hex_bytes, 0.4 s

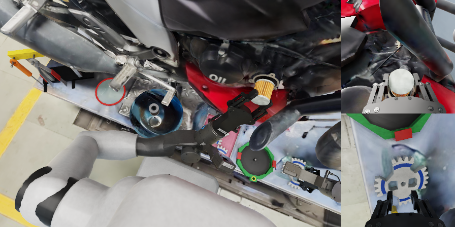R 513 847 12, 9 97 22, 38 -24 89, 35. L 212 459 182, 57 -75 33, 82 47 -33, 43. Camera 904, 0 95 30, 100 0 0

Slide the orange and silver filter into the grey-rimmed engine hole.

8008008008008008008807A380483C800800800FFF
